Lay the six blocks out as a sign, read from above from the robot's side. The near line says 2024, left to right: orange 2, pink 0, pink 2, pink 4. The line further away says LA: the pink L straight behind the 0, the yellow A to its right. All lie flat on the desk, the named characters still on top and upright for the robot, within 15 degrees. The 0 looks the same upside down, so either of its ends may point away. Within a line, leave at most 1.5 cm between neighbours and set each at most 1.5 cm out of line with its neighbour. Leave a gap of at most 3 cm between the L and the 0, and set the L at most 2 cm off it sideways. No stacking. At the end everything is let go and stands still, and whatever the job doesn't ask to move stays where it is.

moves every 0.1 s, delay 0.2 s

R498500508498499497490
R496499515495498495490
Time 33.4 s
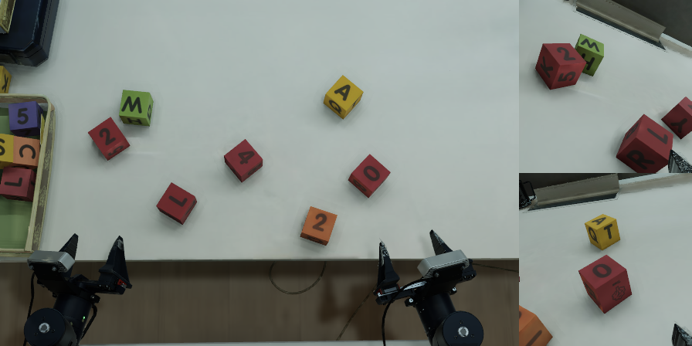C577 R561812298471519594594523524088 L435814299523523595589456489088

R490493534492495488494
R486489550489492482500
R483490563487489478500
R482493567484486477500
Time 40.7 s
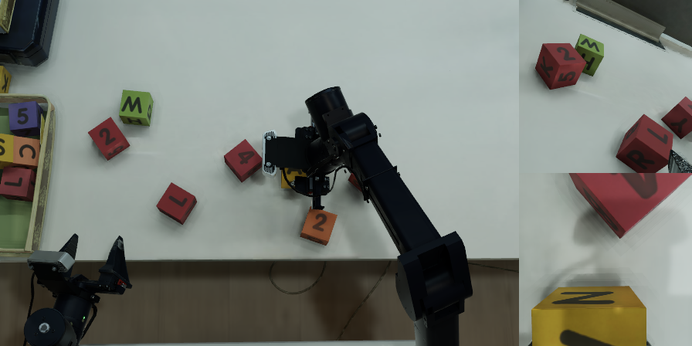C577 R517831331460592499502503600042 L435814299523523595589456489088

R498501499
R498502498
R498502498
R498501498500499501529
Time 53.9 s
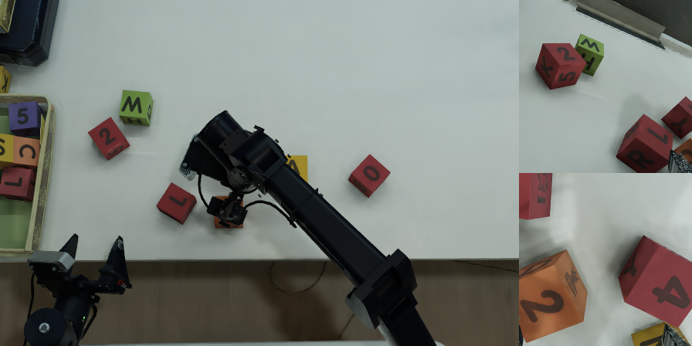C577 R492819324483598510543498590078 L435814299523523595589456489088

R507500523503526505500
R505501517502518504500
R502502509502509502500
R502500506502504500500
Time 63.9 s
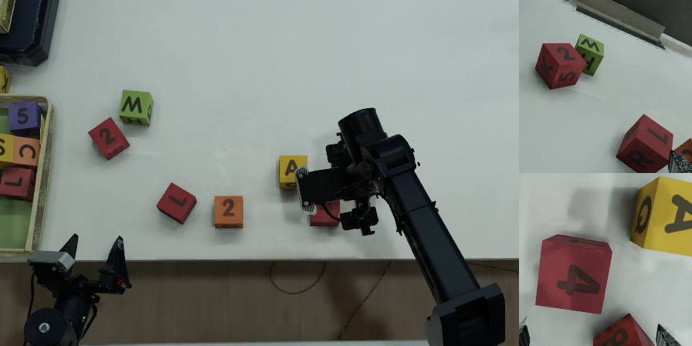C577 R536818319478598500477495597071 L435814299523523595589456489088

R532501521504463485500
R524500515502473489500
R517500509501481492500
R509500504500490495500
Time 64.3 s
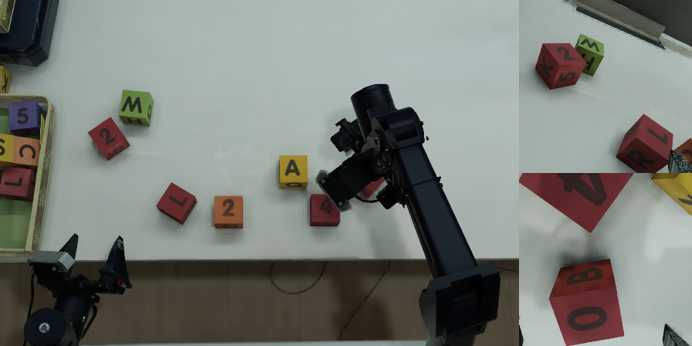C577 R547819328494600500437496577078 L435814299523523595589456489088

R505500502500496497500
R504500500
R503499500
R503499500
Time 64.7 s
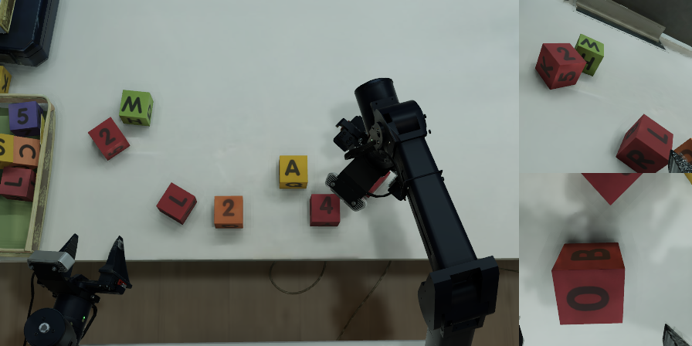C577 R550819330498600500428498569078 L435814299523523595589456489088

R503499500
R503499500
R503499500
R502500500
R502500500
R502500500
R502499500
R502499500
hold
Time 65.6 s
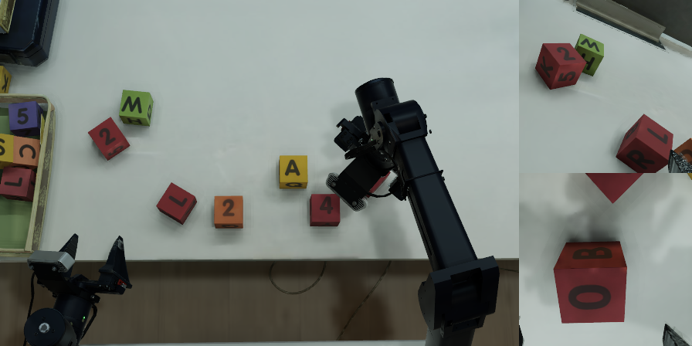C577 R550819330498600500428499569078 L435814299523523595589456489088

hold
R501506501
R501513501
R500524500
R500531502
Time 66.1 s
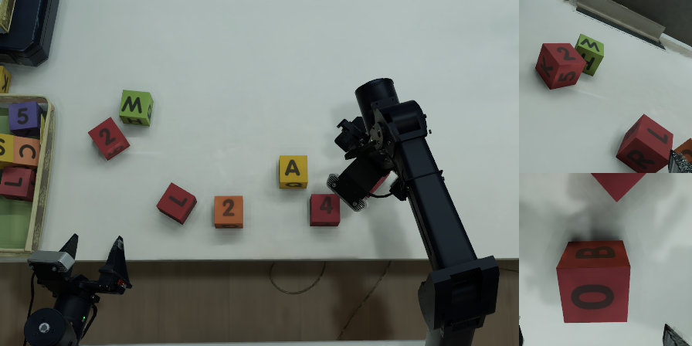C577 R550820329499600500428500569078 L435814299523523595589456489088

R500529503
R500524503
R500516503
R500511502
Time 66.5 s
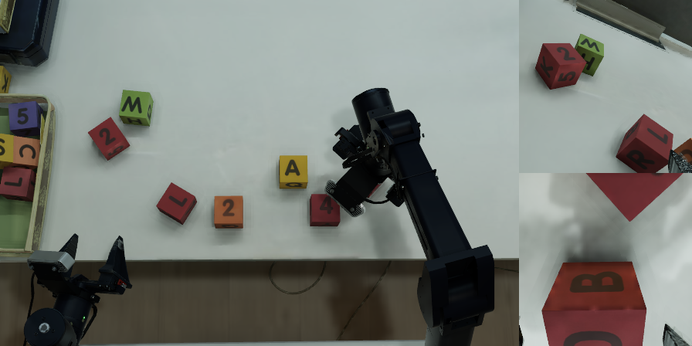C577 R550830329500600499428500569078 L435814299523523595589456489088

R500506502500499500460
R500503501500499499460
R501502500500500499462
R500500501501500500481
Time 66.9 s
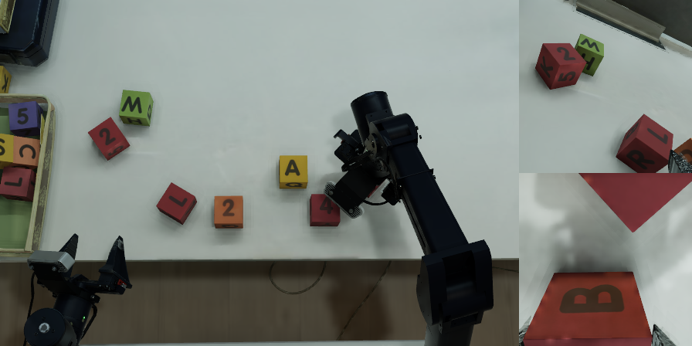C577 R550834329499600499427500569055 L435814299523523595589456489088

R500500500500500500484
R500500500500500500484
R500500500500500500484
R499492501
R499483500
R500469499
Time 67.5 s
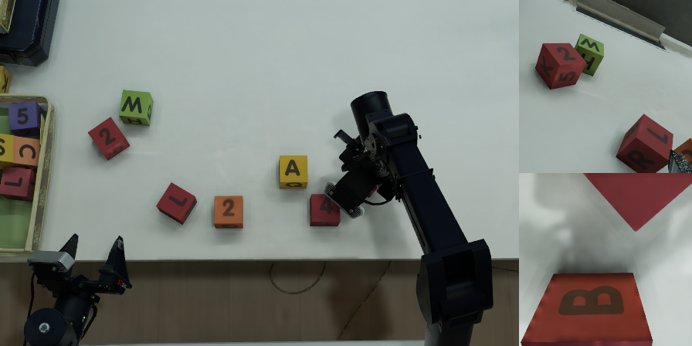C577 R551834330500600500427500568043 L435814299523523595589456489088

R500458498
R500460497
R500470495
R500485495
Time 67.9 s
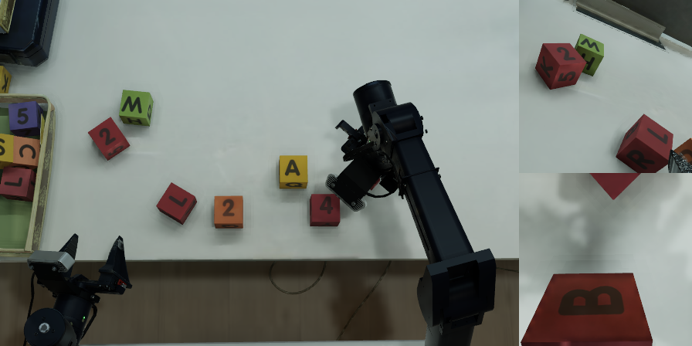C577 R550822331500600501427499569043 L435814299523523595589456489088

R500494497
R499498498
hold
hold
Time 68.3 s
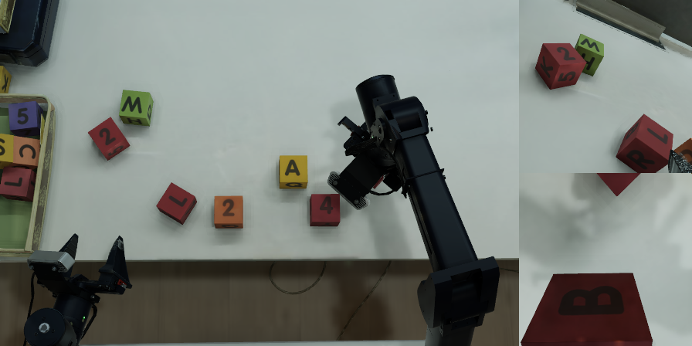C577 R551817330500600500427500569043 L435814299523523595589456489088

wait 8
R492500497500504500490
R484501495500508500490
R464501487500519500490
R450502481500528500490
R436503476500535500490
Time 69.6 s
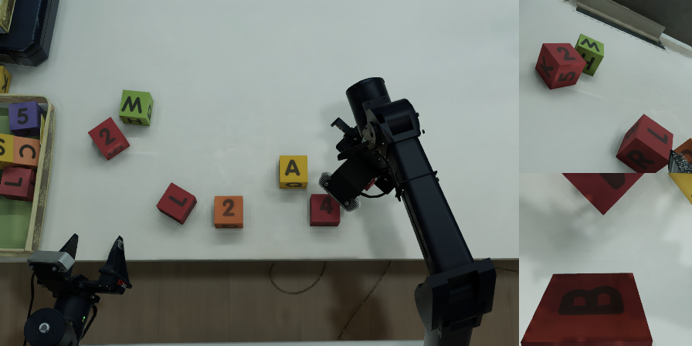C577 R546816328500600500431500573043 L435814299523523595589456489088

R433503476500539500490
R435505477500540500490
R439507478500539500490
R453520484500531500490
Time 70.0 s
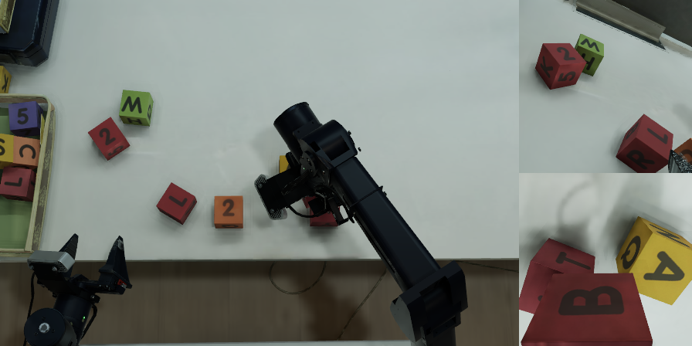C577 R521816319499600501463499593043 L435814299523523595589456489088

R464533490500522499490
R480538499500513499490
R489536502500506500490
R495525503
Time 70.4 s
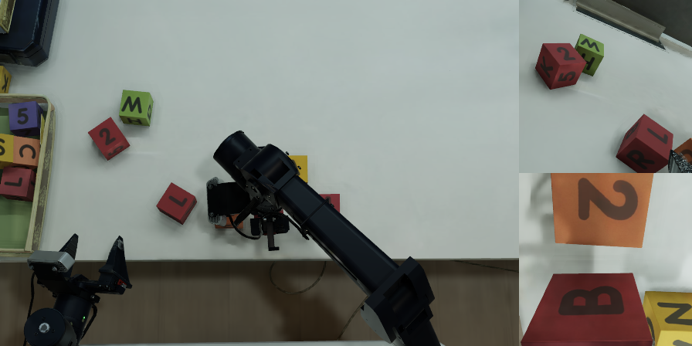C577 R504823313501600500495500600043 L435814299523523595589456489088

R496517503
R497511502
R498508501
R499507501
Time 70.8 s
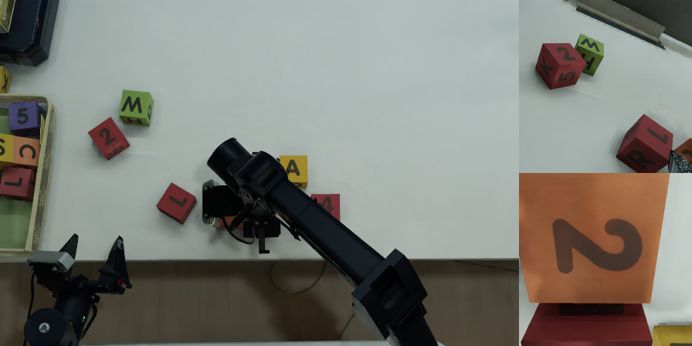C577 R502831313500600501498499600043 L435814299523523595589456489088

R499506501
R500506500500501499528
R500505500500500499528
R500505500500500499521
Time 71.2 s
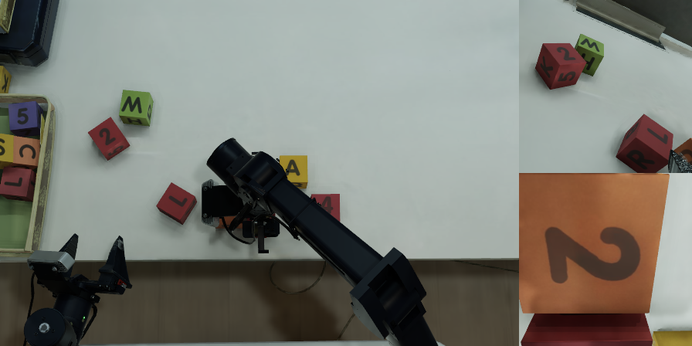C577 R502832313500600501498499600046 L435814299523523595589456489088

R500504501
R500504501
R500504501
R500504501
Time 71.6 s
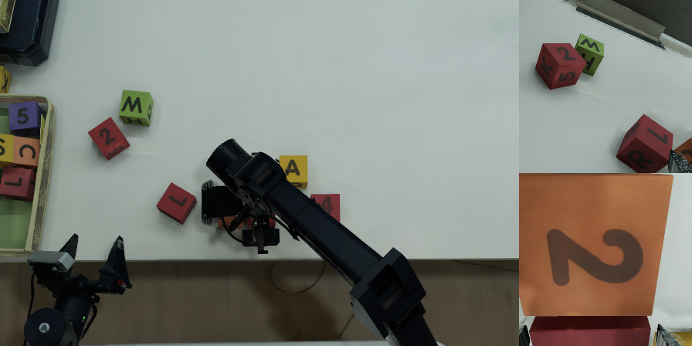C577 R502832313500600501499499600070 L435814299523523595589456489088

R500504501
R500503501
R500502501
R500502501
R500502501
R500502501
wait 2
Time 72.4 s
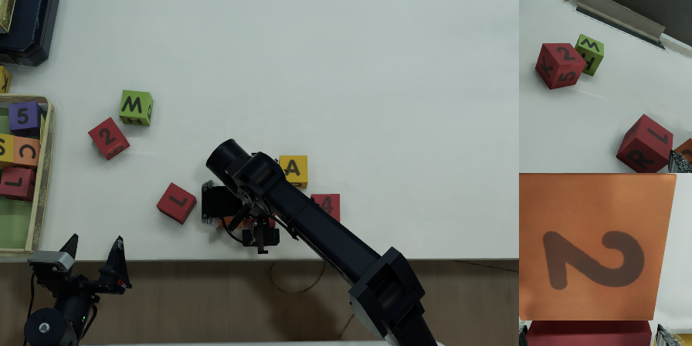C577 R502833313501600501499499600070 L435814299523523595589456489088

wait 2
R500492499 L500499504498501503478
R500483499 L499499509497502505478
R507471497500502500500 L497495520494506512487
R514464494499504500500 L497491529492511518500
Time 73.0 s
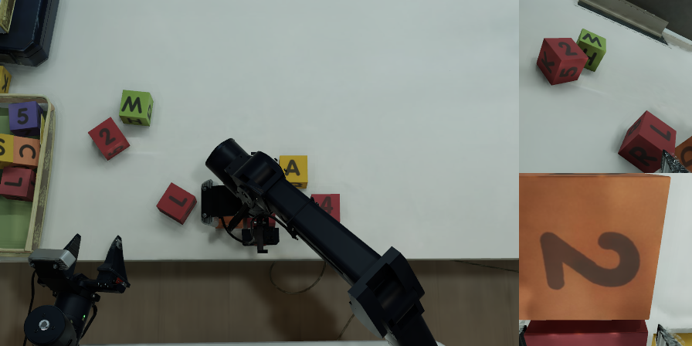C577 R502832314501600501498499600070 L435816300523527594590457490074

R532465490499509500500 L496490537491516523500
R547471486500513500500 L496492539490519525500
R560482483499517500508 L496497539489522524500
R564488482499518500508 L496502537487523523500
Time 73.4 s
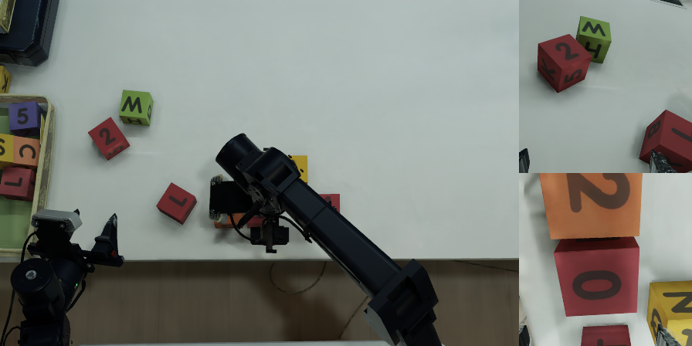C577 R509820311501600501505498600070 L433814311528545585595474482067

R565491482500519501505 L497506535487525521500
R564492482501519501500 L497508534487527520500
R564492481500519501500 L498510533487529517500
R564493481500519501500 L498511532487530515500
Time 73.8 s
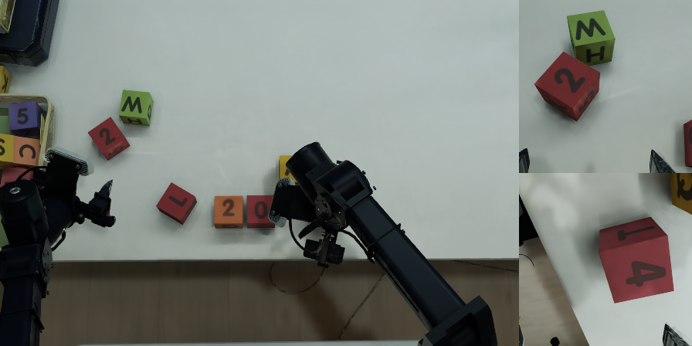C577 R534816304502600500528499596078 L431814327534566567591496458067

R560493481500517501500 L499511528488529512500
R554494482499515501500 L499510524489528509500
R538496486499510501500 L500507514491521505500
R524498490499506501500 L502505505493515502500
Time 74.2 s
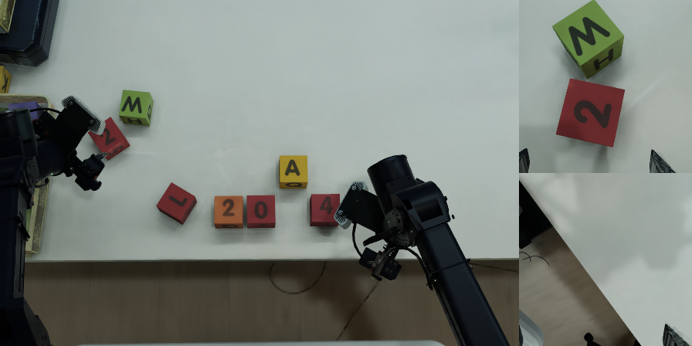C577 R556813298502600501549498587078 L429817340539580546574503433067

R510499494 L503501499496508500500
R502500497 L504500497498504499500
R499500498 L504499496
R499500498 L503498496
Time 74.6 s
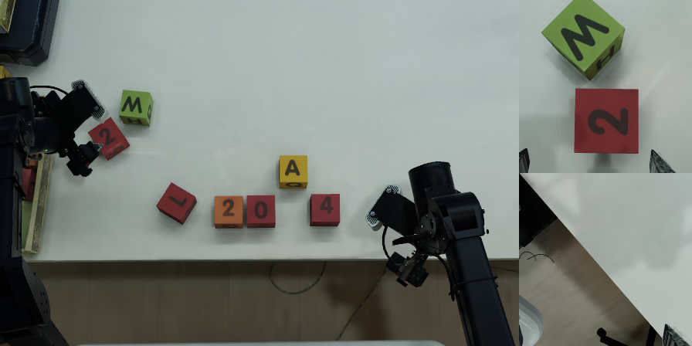C577 R567812295502600501558498581078 L428819346541585531559501419067

R499501498 L503498497
R499500498 L503498497
R499500498 L503498497
R499501498 L503499497
R499500498 L503499497
R499500498 L502499497
R499500498 L502499498
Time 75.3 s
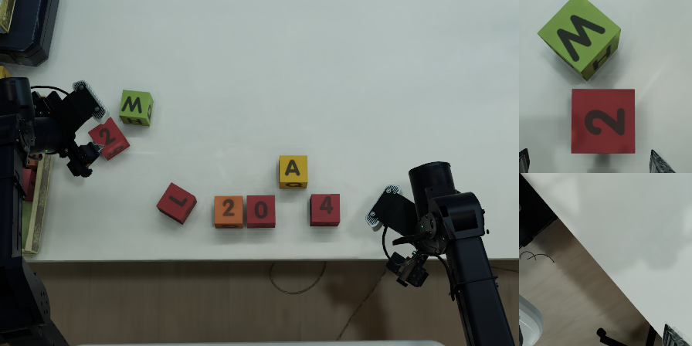C577 R567812295502600501558498581078 L428819345542585531558501419067

R499500498 L502499498
R499500498 L502499498
L502499498
L502499498
L501499498
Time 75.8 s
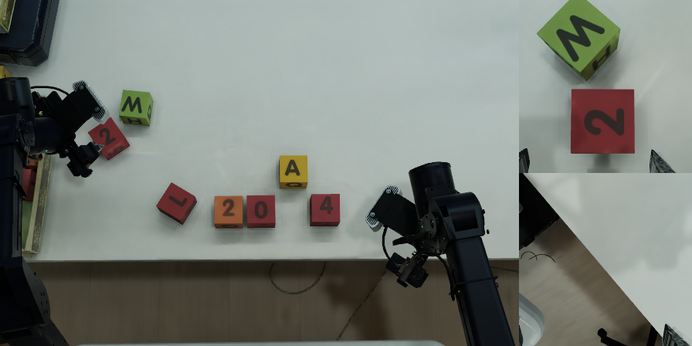C577 R567812295502600501558499581078 L428819345542585531558501419067

hold
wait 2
L503505501
L506512502
L509523506
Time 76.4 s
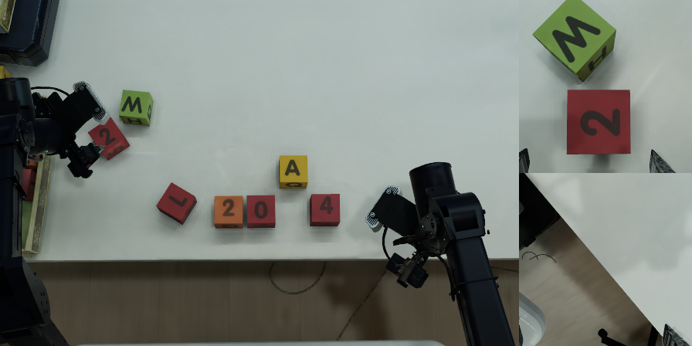C577 R567812295501600500558499581078 L429819345543585530558500418067

L509531509
L507530509
L505525508
L502516506
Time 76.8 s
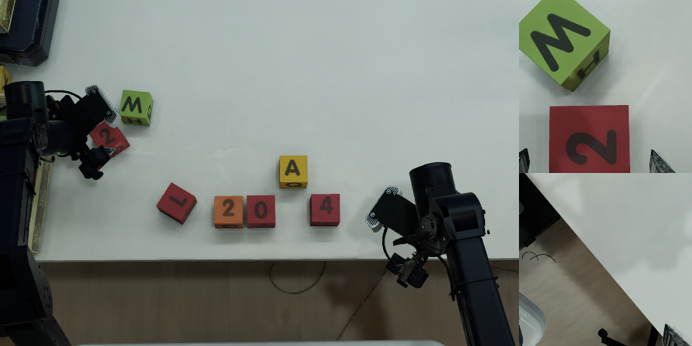C577 R567812295501600500558499581078 L433828346544585529557499418067

L501511505
L499506503501498501460
L498504502500498501460
L498503501500499501473
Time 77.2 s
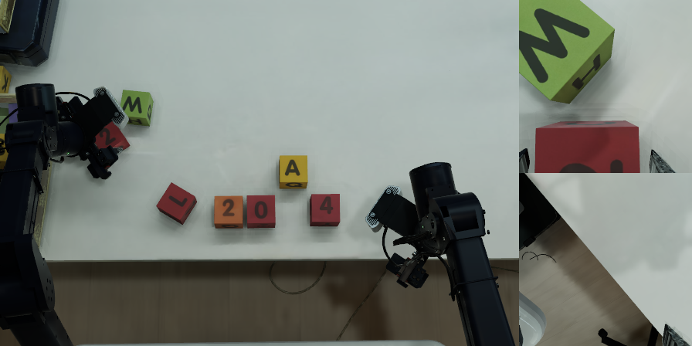C577 R567812295501600500558499581078 L434833348544585530557499418060

L497502501500499501484
L498502501500499501484
L498502501500499501484
L497493501
L497484500
L496469498
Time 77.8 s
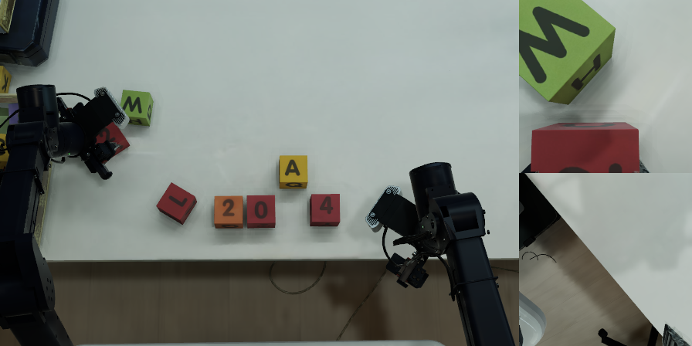C577 R567812295501600500558499581078 L434833348544585530557499418043

L495458497
L495462496
L496471496
L497486496
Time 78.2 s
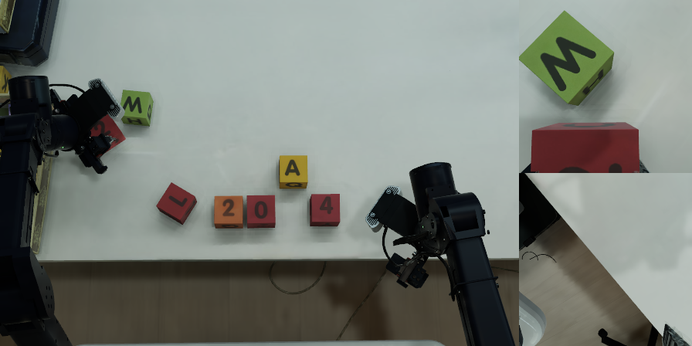C577 R567812295501600500558499581078 L434822348544584531557500418043

L498494498
L498499499
L498499500
L498499500
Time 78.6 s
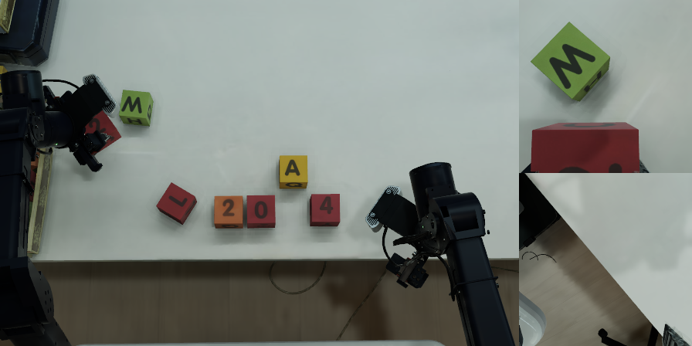C577 R567812295501600500558499581078 L434817347544585530557499418043

L498499500
L498499500
L498499500
L498499500
L498499500
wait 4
L506500498500501501490
L514500495500503501490
L533500488500507501490
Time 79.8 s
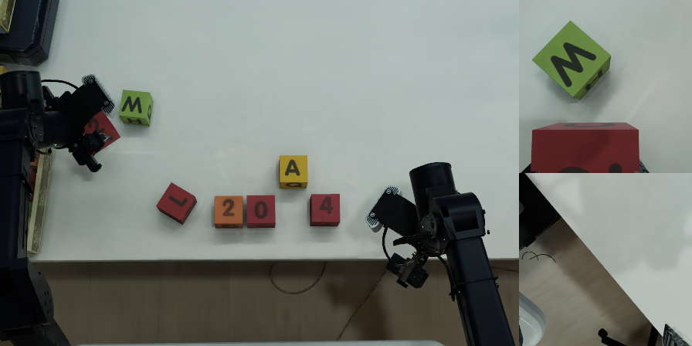C577 R567812295501600500558499581078 L433816347543585530558499418043

L549501482499510501490
L561501478499512501490
L564501476499512501490
L565501475500512501490
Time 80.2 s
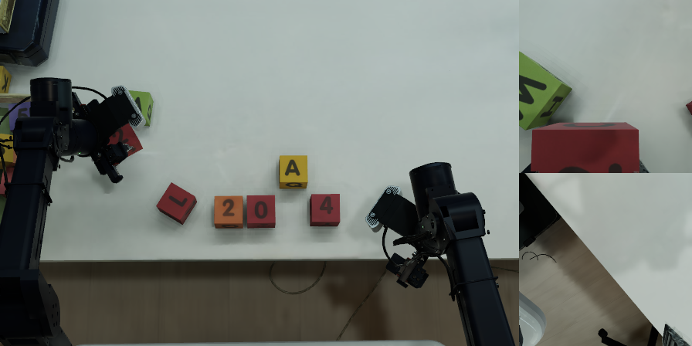C577 R567812295501600500558499581078 L446817341545586525548500412043

L565501475500512501490
L565501476500512500490
L566501476499512500490
L566501476499512500490
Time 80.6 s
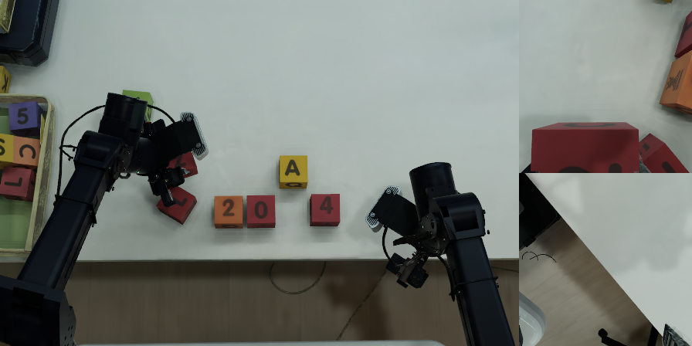C577 R567812295501600500558499581078 L472817331547586516531501405043

L566502476499512500490
L565502476500512499490
L565502477500512498490
L553501482500509498490
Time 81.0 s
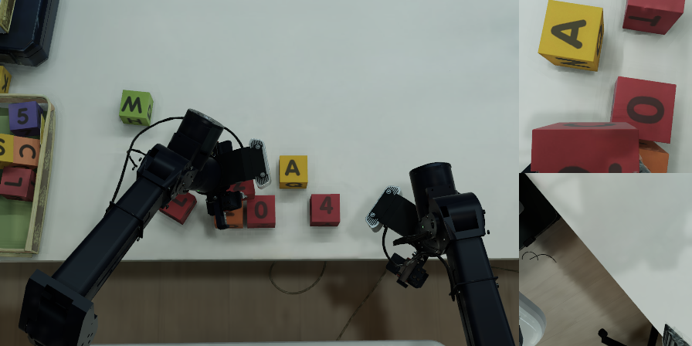C577 R567812295501600500558499581078 L494817322550586508516500401043

L542501486500507499490
L523504493500503500490
L510508498
L503521501
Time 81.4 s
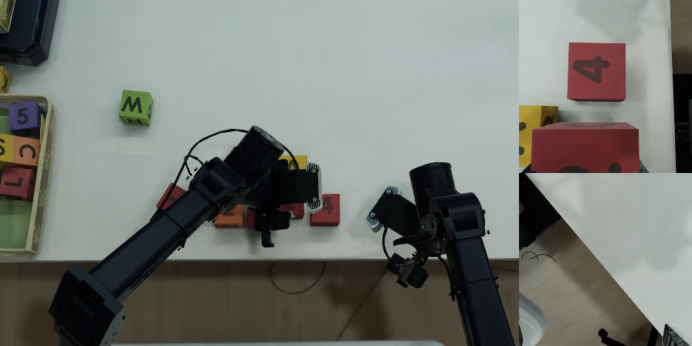C577 R567812295501600500558499581078 L516817314552585501500501400043

L502534502
L502537502
L502531502
L503519503
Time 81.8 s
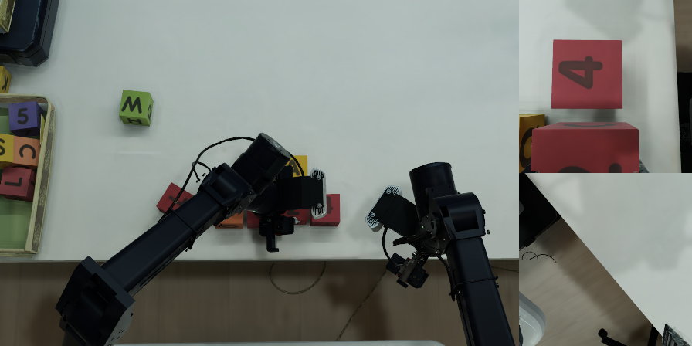C577 R567812295501600500558499581078 L517825313551586500500500400043

L502514503
L502508502
L501507501
L501505500
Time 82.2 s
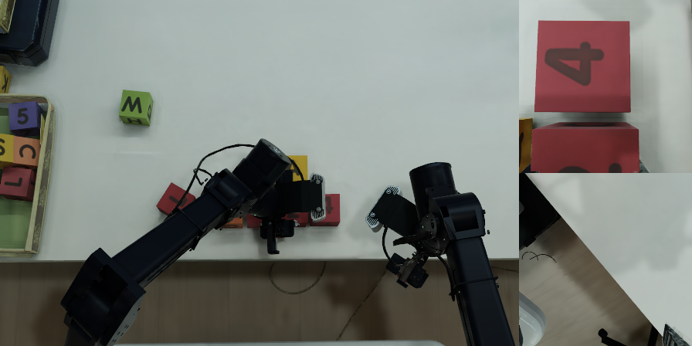C577 R567812295501600500558499581078 L517832313552585501500501400043

L500505500
L500504501500500500519
L500504501500500500519
L501503500500500500514
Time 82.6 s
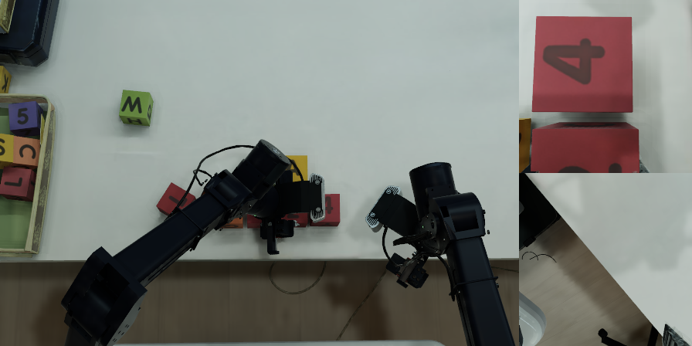C577 R567812295501600500558499581078 L517833313552585501500501400044

L501503500
L501503500
L501503500
L501502500
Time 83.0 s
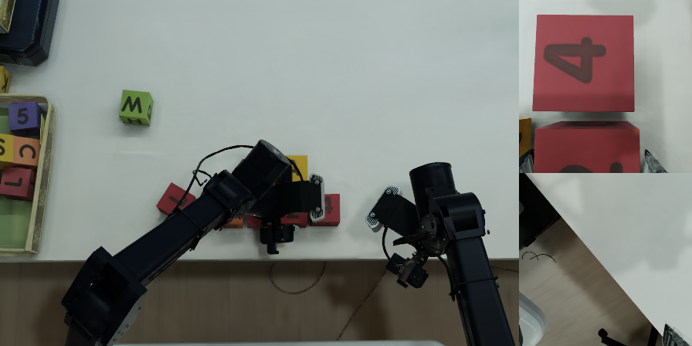C577 R567812295501600500558499581078 L517833313552585501500501400060

L500502500
L500503500
L500503500
L501502500
L501502500
L501502501
L500502501
L501502500
L501502500
L501502501
L500502501
L501502500
L501502500
L499493500
L497483500
L488470500498496502500
L480462500497493503500
L463467500494483507500
L451476500492475510500
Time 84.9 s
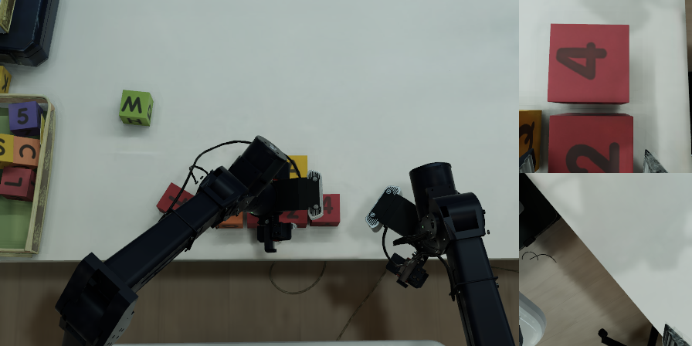C577 R567812295501600500558499581078 L515825314552586502502501400060

L440488500491467512518
L436496500491464512518
L435502501492462511511
L435505502494461510500
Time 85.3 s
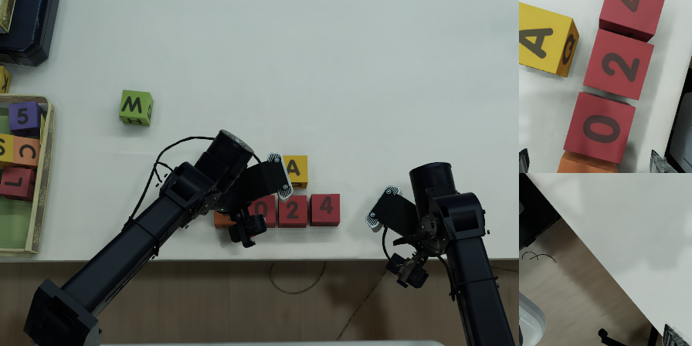C577 R567812295501600500558499581078 L497816314540591510533495406072

L440508501497462508500
L444509502499465507500
L460507503500474504500
L474505503501482503500
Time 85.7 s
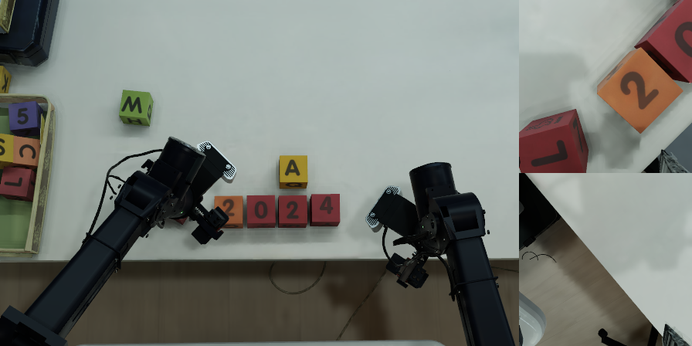C577 R567812295501600500558499581078 L473817315522596519573497431078

L489503502501491501500
L496502502500496501500
L499501502
hold
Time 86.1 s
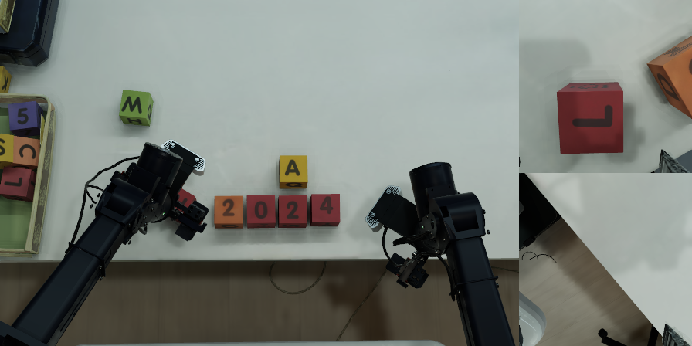C577 R567812295501600500558499581078 L464819315515596523585500447078

hold
hold
hold
hold
hold
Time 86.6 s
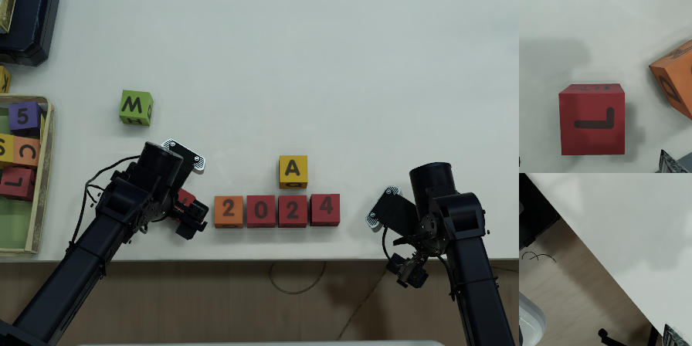C577 R567812295501600500558499581078 L464819315514596523585500447078

hold
L501507501
L501513502
L502524504
L503530506
L504529507
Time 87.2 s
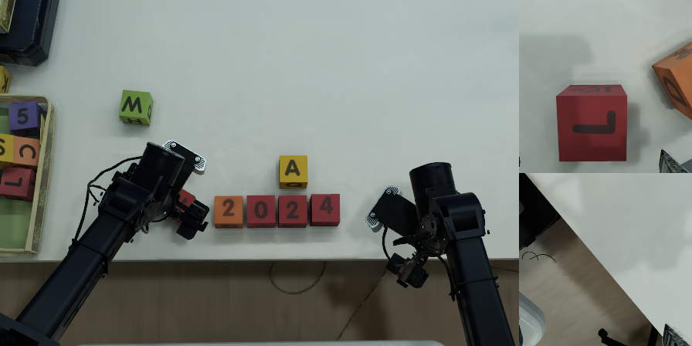C577 R567812295501600500558499581078 L464822316514596523585500448078

L504523507
L503515505
L502510503
L501504502501500499460
